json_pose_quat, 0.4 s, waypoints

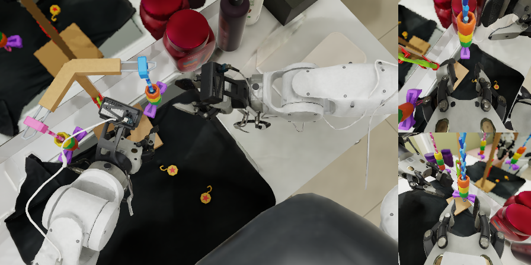R 428 -119 241, 64 74 -21, 76 -65 0, 42. L 425 -22 217, 43 -67 -60, -85 -53 0, 42. Camera 211 -7 980, 17 -13 -98, -61 -79 0
{"right": {"position": [0.428, -0.119, 0.241], "rotation": [0.261, -0.708, -0.325, -0.570], "gripper": 0.042}, "left": {"position": [0.425, -0.022, 0.217], "rotation": [0.214, 0.784, -0.433, 0.390], "gripper": 0.042}}

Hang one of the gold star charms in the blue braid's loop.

{"right": {"position": [0.423, -0.122, 0.239], "rotation": [0.262, -0.710, -0.324, -0.568]}}
